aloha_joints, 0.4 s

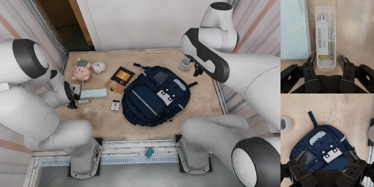R joints 1 -42 0 -153 0 112 46, 327 -300 312, 0 0 -100, -100 0 0, 85. L joints 5 4 13 -170 -8 174 69, 295 415 23, 0 0 -100, -100 -3 0, 49. Camera -163 -24 951, 48 1 -88, -3 -100 -2
[0.080, 0.066, 0.228, -2.969, -0.138, 3.035, 1.203, 0.58, 0.015, -0.726, 0.003, -2.677, 0.004, 1.950, 0.803, 1.00]

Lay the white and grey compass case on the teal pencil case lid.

[0.093, 0.066, 0.207, -2.965, -0.193, 3.028, 1.250, 0.11, 0.015, -0.726, 0.003, -2.677, 0.004, 1.950, 0.803, 1.00]
